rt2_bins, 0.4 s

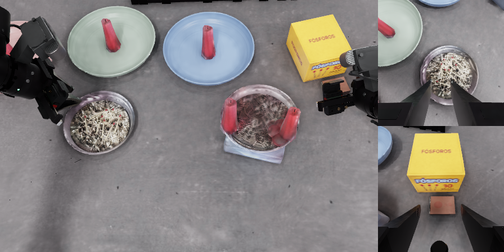R 420 -261 51, 72 17 -67, 23 -97 0, 62. L 371 249 111, 26 -42 -87, -83 -55 1, 29. Camera -6 -4 705, 46 6 -88, 1 -100 -6

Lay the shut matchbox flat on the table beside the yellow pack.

0 116 127 144 129 128 128 73 128 128 128 128 128 128 168
